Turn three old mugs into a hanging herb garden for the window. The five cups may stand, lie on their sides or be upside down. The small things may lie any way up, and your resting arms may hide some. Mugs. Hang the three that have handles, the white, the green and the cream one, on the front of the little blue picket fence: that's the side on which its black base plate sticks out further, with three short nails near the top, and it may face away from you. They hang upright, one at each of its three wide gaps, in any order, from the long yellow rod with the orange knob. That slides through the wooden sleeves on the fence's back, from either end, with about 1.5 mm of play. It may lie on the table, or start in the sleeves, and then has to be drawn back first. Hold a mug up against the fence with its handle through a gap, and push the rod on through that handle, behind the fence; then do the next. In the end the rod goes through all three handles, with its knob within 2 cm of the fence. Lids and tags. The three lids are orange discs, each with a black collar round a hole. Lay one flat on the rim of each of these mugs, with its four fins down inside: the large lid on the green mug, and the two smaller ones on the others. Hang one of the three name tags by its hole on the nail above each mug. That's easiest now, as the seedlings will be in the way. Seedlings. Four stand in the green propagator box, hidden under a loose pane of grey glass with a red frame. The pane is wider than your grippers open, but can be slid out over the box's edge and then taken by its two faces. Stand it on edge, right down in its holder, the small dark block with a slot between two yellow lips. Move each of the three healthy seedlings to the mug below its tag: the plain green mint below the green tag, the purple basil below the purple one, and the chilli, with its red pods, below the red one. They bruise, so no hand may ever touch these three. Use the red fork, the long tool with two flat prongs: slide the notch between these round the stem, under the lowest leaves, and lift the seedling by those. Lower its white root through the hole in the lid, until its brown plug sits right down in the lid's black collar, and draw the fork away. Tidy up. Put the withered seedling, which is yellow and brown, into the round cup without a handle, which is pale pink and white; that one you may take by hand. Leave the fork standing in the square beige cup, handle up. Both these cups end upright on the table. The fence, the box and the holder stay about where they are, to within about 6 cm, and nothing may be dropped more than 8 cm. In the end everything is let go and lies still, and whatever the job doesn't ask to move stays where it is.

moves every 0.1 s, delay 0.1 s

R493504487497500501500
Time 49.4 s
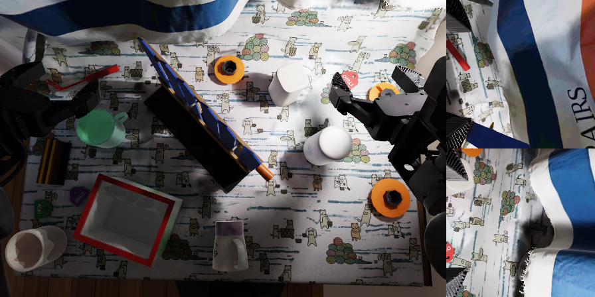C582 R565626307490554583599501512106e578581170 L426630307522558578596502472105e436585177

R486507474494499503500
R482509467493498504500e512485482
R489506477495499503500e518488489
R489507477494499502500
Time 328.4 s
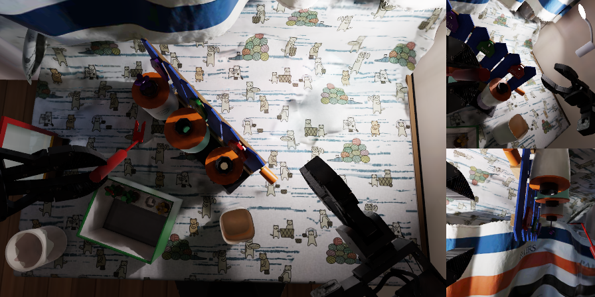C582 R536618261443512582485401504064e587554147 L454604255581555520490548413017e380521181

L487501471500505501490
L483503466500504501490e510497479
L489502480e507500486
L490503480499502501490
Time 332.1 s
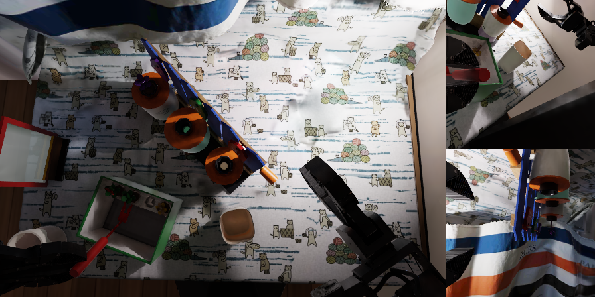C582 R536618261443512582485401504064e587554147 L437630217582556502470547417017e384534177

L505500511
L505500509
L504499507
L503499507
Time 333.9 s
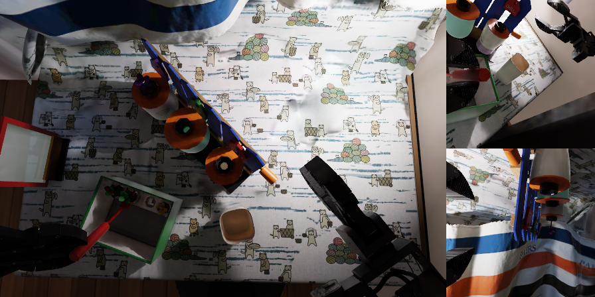C582 R536618261443512582485401504064e587554147 L441620225583556501470547417017e382528178

L499466499
L499466499
L500466499
L503466498
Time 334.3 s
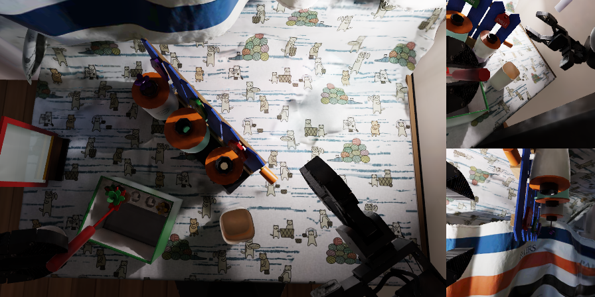C582 R536618261443512582485401504064e587554147 L440608225583556502470547417017e384520173

L507465496501499500490
L518471502504493500490
L528476508506489500490
L532487515505488499490
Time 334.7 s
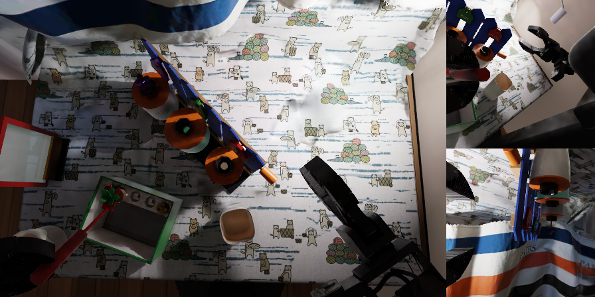C582 R536618261443512582485401504064e587554147 L446595226582556509475550417017e389513165

L530497521503488499490
L522500517501491499490
L521498518501494499490e509510491
L523500524500493500490e506513494
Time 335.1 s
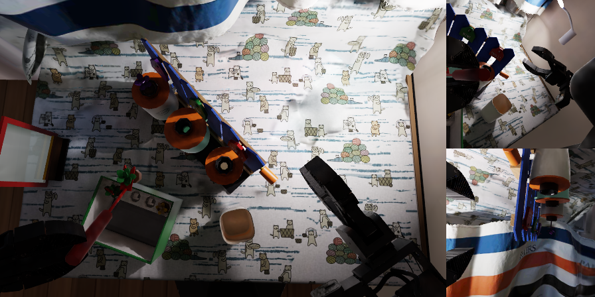C582 R536618261443512582485401504064e587554147 L457594234580555524489552415017e396514157

L520498520501495500490
L519495520
L519495526500498500490
L517493521
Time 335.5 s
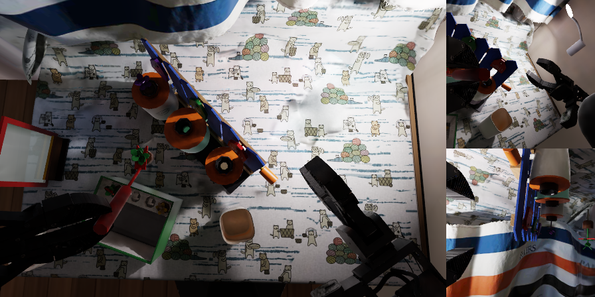C582 R536618261443512582485401504064e587554147 L464593244578556528494552415017e395518158

L515493521500502499490
L514494524500504500490
L514494522501505500490
L508496513501503500490
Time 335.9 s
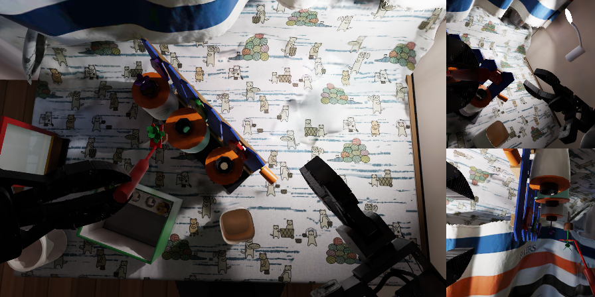C582 R536618261443512582485401504064e587554147 L470591253579555525491552415017e389523166

L505498511499504500490
L506499512497504500490
L504501513498504501490
L503501510499504501490
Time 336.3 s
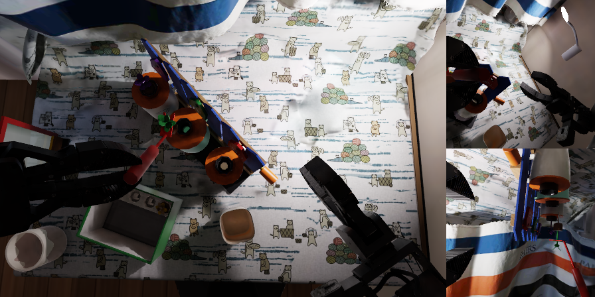C582 R536618261443512582485401504064e587554147 L472590256581556520487550414017e384525174

L502501509499503500490
L502500508499502500490
L501501507498502501490
L502501507498502501490
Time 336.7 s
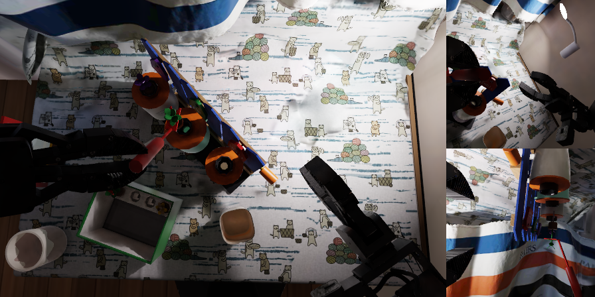C582 R536618261443512582485401504064e587554147 L474591259581556516483548414017e380527181

L501500508499502500490
L500500505
L499501502
hold
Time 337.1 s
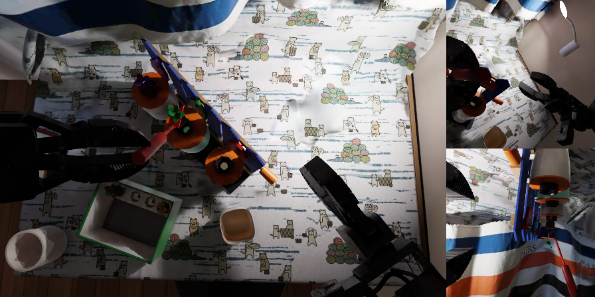C582 R536618261443512582485401504064e587554147 L474591261581557513482547414017e378527186

hold
L496503502499500498490
L492506503498500496490
L489509505498499495490
L489509505498499495490
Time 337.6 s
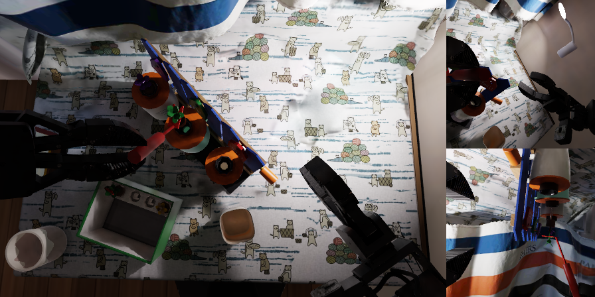C582 R536618261443512582485401504064e587554147 L472592262584553512483546413017e378527188

L494511502498500497490
L498513501
L501514499
L501514499
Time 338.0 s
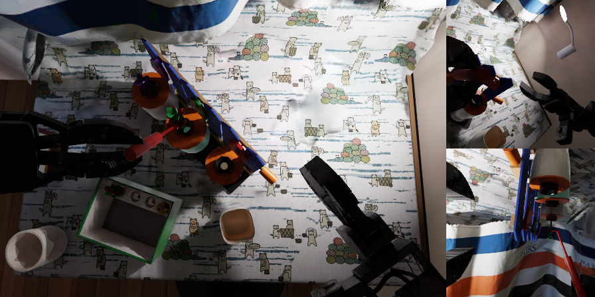C582 R536618261443512582485401504064e587554147 L471596263586550511485545412017e377528192

L502514499
L501514499
L500514499
L500514500499500499490
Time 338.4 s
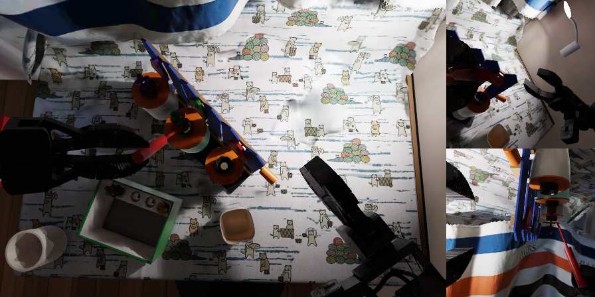C582 R536618261443512582485401504064e587554147 L471602263586550511485545412017e376528197

L499512501
L497511500499500498490
L497509500
L498507500
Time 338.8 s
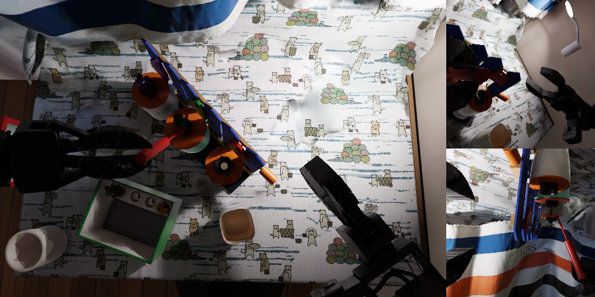C582 R536618261443512582485401504064e587554147 L471606263587548511486545412017e375528203

L499505501499500499490
L499506501
L498508501499500499490
L498506500
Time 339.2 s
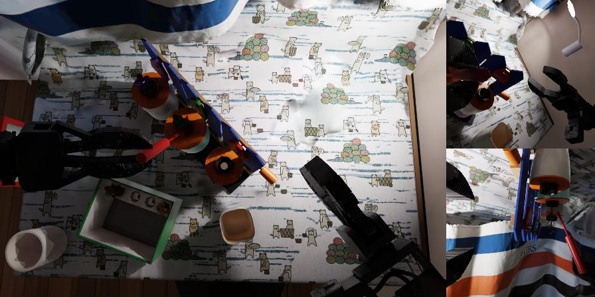C582 R536618261443512582485401504064e587554147 L470609263588547510487544411017e375528207

L498504500
hold
hold
hold
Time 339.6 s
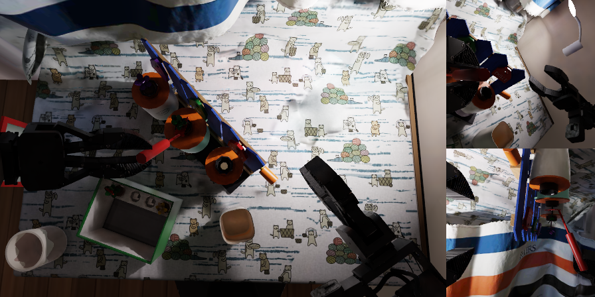C582 R536618261443512582485401504064e587554147 L470610263588547510487543411017e375528207

L499500493
L497500485
L497499480
L497498481
L492497478
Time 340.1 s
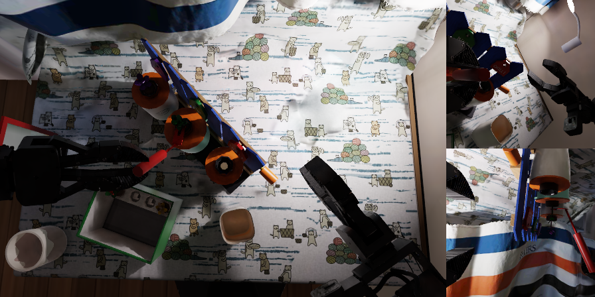C582 R536618261443512582485401504064e587554147 L468610256588547510487543411017e375528200

L487498475
L481499474500500500490
L475500474501500502490
L472501475
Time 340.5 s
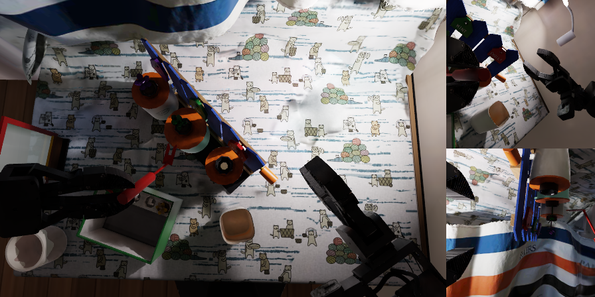C582 R536618261443512582485401504064e587554147 L463609247588547509486544411017e378527189

L482501484
L482502483500499502490
L477501477501500503490
L473503474501499503490
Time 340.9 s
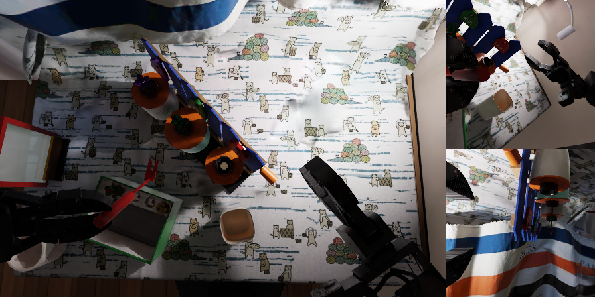C582 R536618261443512582485401504064e587554147 L454609237587549510485545412017e381525179

L482502484
L482503483501498503490e511499480
L477503478503498504490e515499475
L475505476502498504490
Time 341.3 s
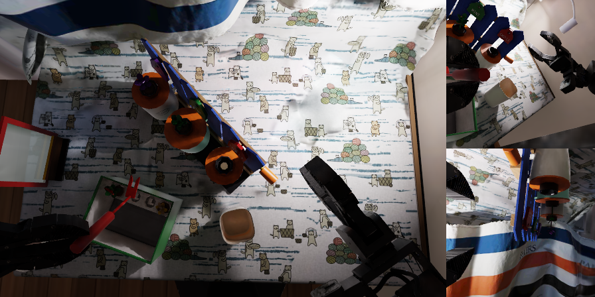C582 R536618261443512582485401504064e587554147 L445610228585552512484546413017e385524171

L482503485502498502490
L485505487501498502490
L486507488
L487506489500499502490
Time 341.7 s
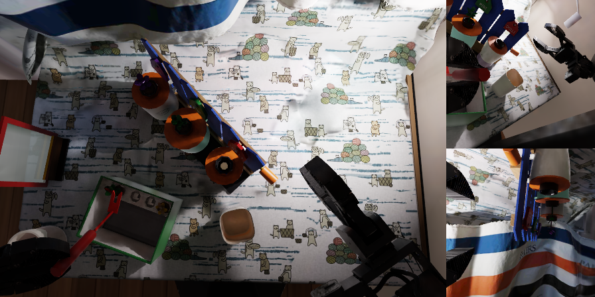C582 R536618261443512582485401504064e587554147 L440612222583554514484547413017e389524166

L490505491
L492504493500499502490
L494504495
L494503495
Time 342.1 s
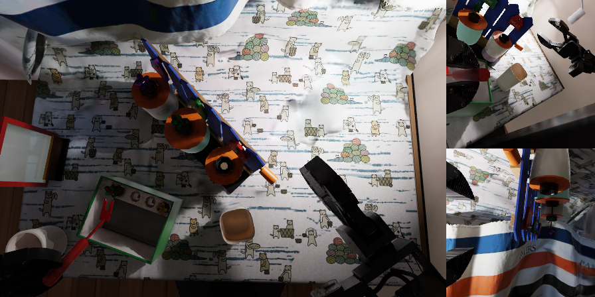C582 R536618261443512582485401504064e587554147 L436614218582556514484547413017e390524164

L494502496500499501490
L495503495
L495503495
L496502497
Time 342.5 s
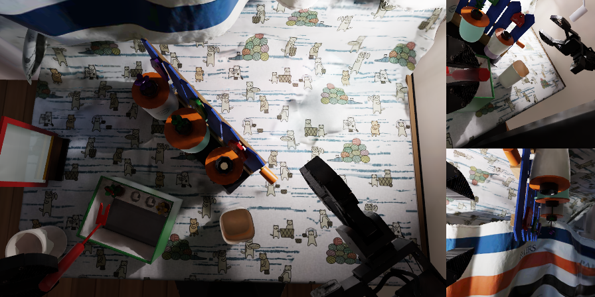C582 R536618261443512582485401504064e587554147 L434615216581556515484546413017e391525163

L498500499
hold
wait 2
L499510500
L499520501
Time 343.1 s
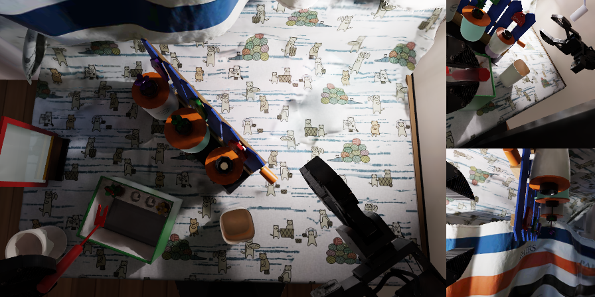C582 R536618261443512582485401504064e587554147 L433616216581556515484547413017e391527164

L500525501
L500524503
L500524503
L500524502
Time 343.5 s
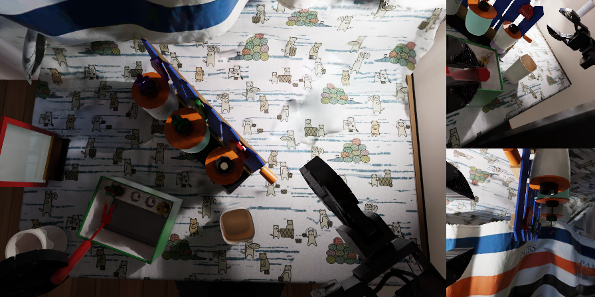C582 R536618261443512582485401504064e587554147 L433626216581556515484546413017e390533166

L501515501
L501505502e497500504
L501500506e494495506
L502500509
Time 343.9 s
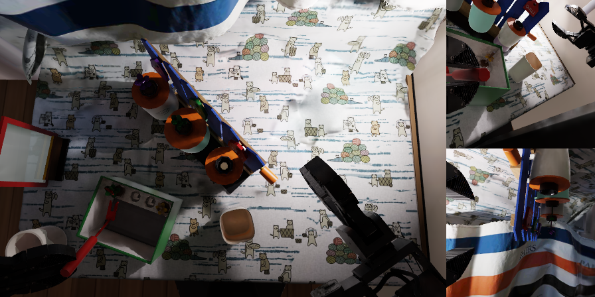C582 R536618261443512582485401504064e587554147 L433630217581556515484546413017e390537168

L503500512
L503501512
L503500512
L503500510
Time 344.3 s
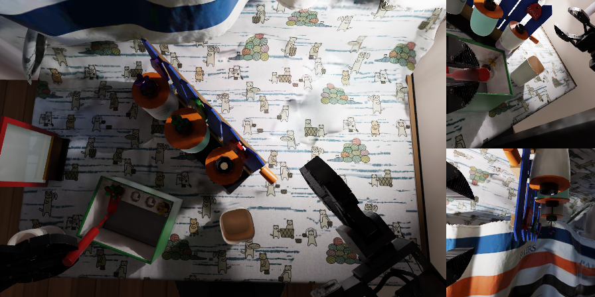C582 R536618261443512582485401504064e587554147 L433630222581556516485546413017e388536171

L503500508
L503500507
L503500507
L502500508
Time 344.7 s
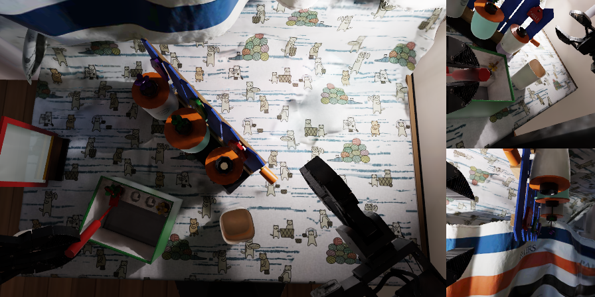C582 R536618261443512582485401504064e587554147 L434630225581556515484546413017e386536173

L502500507
L502500503
hold
hold
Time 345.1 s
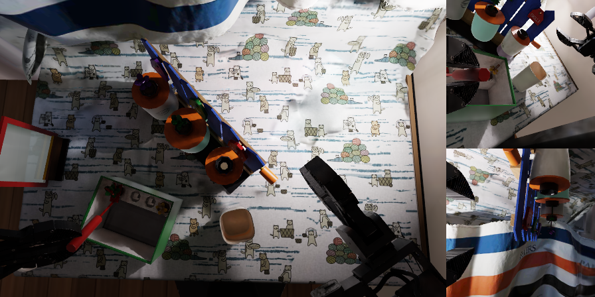C582 R536618261443512582485401504064e587554147 L435630227581556515484547413017e386536174

hold
L501498500
L500497500
L499494501
L500493501
L500490500
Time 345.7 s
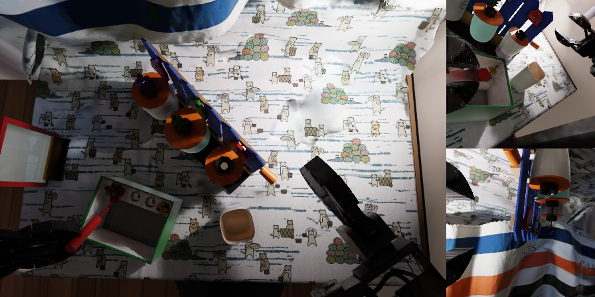C582 R536618261443512582485401504064e587554147 L435628227581556515484546413017e386535173

L500488500
L499480500
L499471500
L499467499
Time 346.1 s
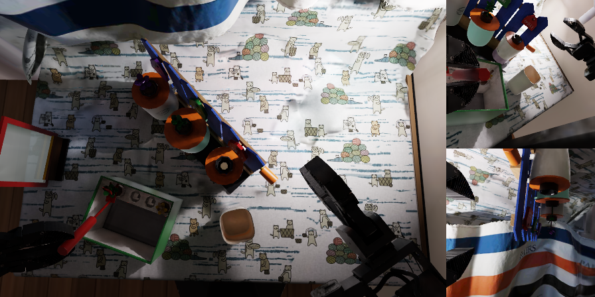C582 R536618261443512582485401504064e587554147 L435622227582556515484546413017e386530171

L499468499
L499468499
L500467499
L504469497500498501490
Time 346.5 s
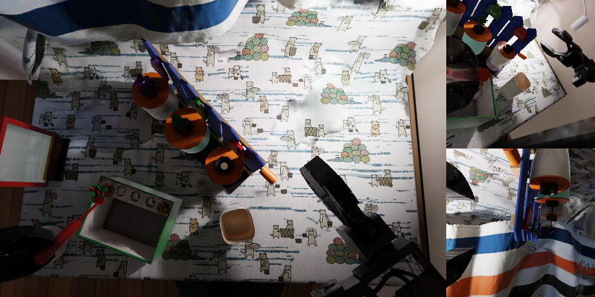C582 R536618261443512582485401504064e587554147 L435606227582556515484547413017e388519166

L507471496499497501490
L519475491499493500490
L530480488499490499490
L538483488501488496490
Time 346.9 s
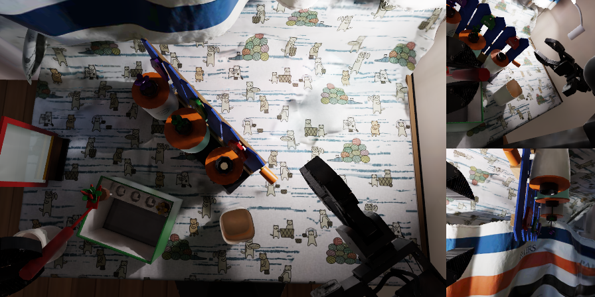C582 R536618261443512582485401504064e587554147 L440597225580557521491546411017e395511159

L540484492503488494490
L541488496503493497490
L542491499503498499490e532503479
L543496500503501500490e527507483
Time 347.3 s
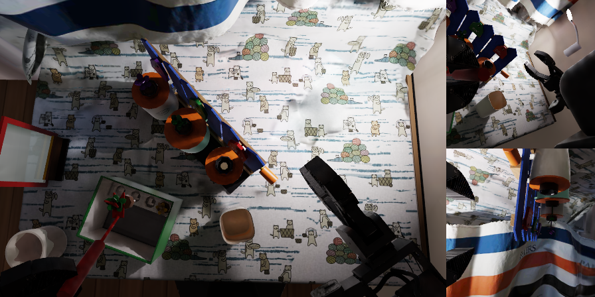C582 R536618261443512582485401504064e587554147 L456592222579552532504548412017e409508147

L543503500503501501490
L543505501501504499490
L543506502499506497490
L542509502499513499490
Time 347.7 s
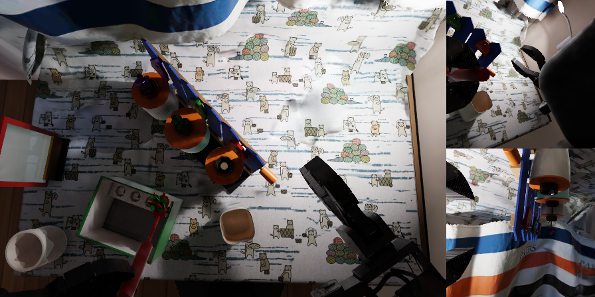C582 R536618261443512582485401504064e587554147 L473594221580552530500549413017e415513143

L542510503500519500490
L541508509502525499490e445557544
L541506513503528498490e438568568
L532496520502529499490
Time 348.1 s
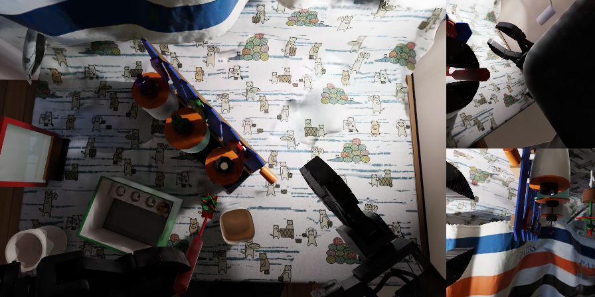C582 R536618261443512582485401504064e587554147 L489599223585553505475548416017e400530156

L523488524501529500490
L506480528501526501490
L491477530501523502490
L480481534502517503490
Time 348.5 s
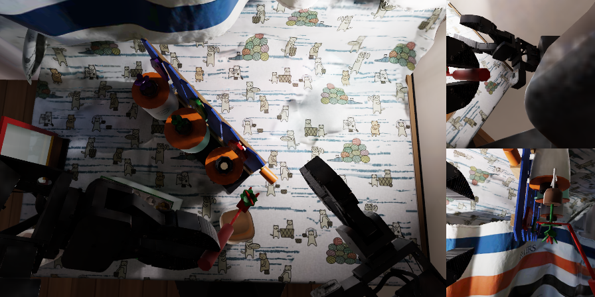C582 R536618261443512582485401504064e587554147 L495592232579552468442547433017e382547196

L475486535503513504490
L478495532503508503490
L483502530504505501490
L489504521502503500490
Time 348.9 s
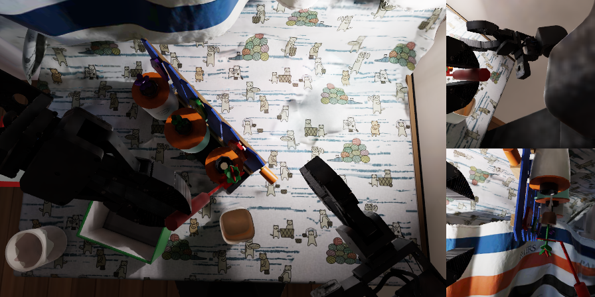C582 R536618261443512582485401504064e587554147 L487589243572556459432546443017e381549211

L493503516502502500490
L497501508
L500500504
hold
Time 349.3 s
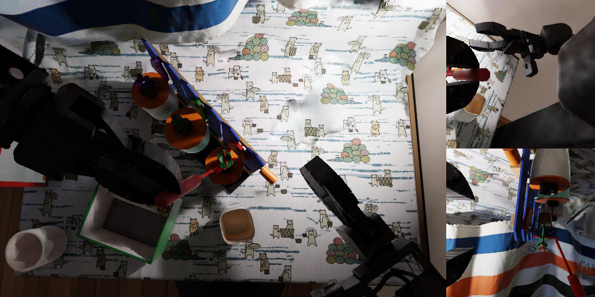C582 R536618261443512582485401504064e587554147 L484590248571557458430547446017e383553214

hold
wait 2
L498505499
L498510497
L498514497
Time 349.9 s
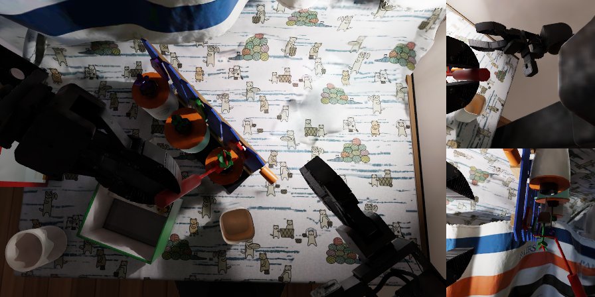C582 R536618261443512582485401504064e587554147 L483592248571557458430547446017e383554214

L499514498
L500515499
L501515500
L501515500
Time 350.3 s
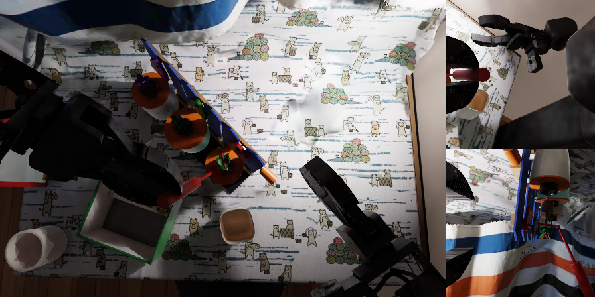C582 R536618261443512582485401504064e587554147 L483598247571557458430547446017e385556212

L500514500
L499514500
L499515500
L500514500
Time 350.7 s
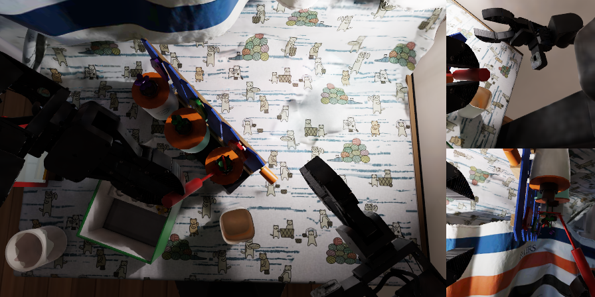C582 R536618261443512582485401504064e587554147 L483603247571557458430547446017e387560211

L500511500
L500509500
L500505500
L500505500
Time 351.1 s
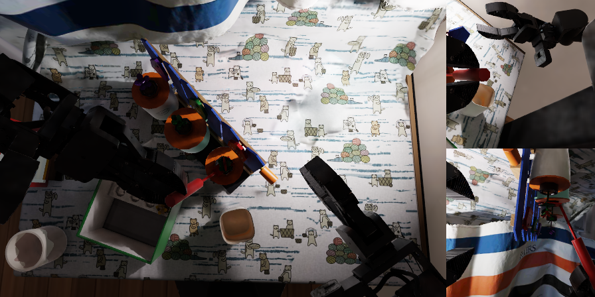C582 R536618261443512582485401504064e587554147 L483607247571557458430547446017e388562211

L499507500
L499508500
L500508500
L500505500
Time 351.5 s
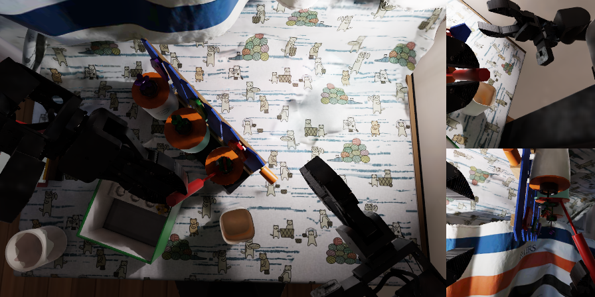C582 R536618261443512582485401504064e587554147 L483609247571557458430547446017e389563211

hold
hold
hold
L494501496
L488500491
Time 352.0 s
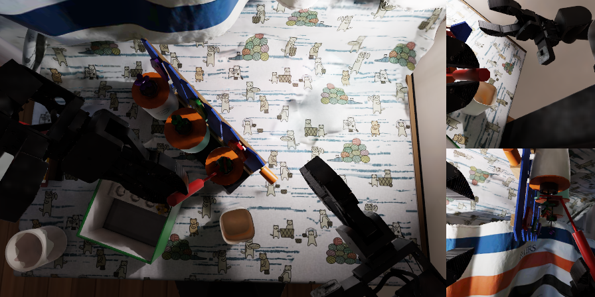C582 R536618261443512582485401504064e587554147 L483610247571557458430547446017e388562210

L485500489
L486500488
L488499486500500501490
L490498485499500502490
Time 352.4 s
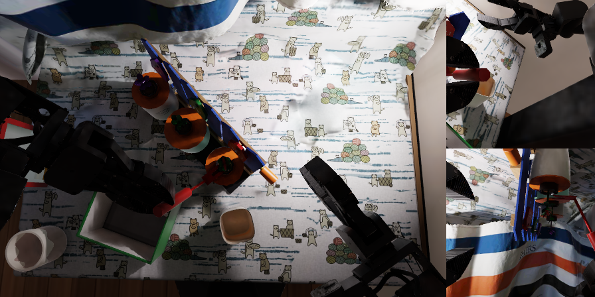C582 R536618261443512582485401504064e587554147 L477610242571557458430547446017e385558208

L506495480493500504490
L520493476488499507490
L522491478490500505490
L524495481493500506490
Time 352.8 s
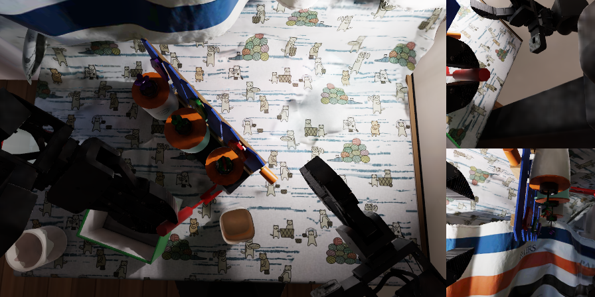C582 R536618261443512582485401504064e587554147 L481608234566557452427534440017e384556206

L528500484493499508490
L529500483494500507490
L519499489496500504490
L516498492497499503490
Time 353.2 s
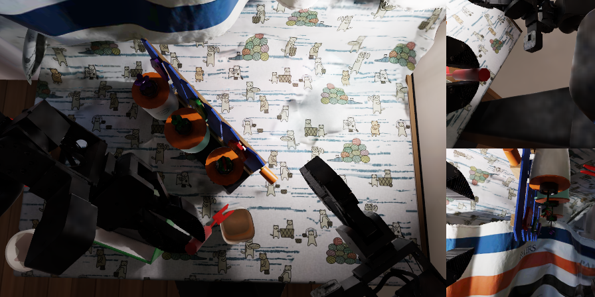C582 R536618261443512582485401504064e587554147 L491609228561559448425521437017e388562206

L515501493498499505490
L516499492498500504490
L513499494498500503490
L510499495498500502490
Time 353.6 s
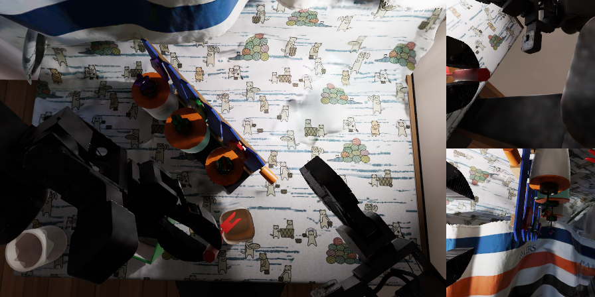C582 R536618261443512582485401504064e587554147 L496610226558562447425514435017e392566206

L508499496499500502490
L508499497499499502490
L508499496499499502490
L508500496499500502490
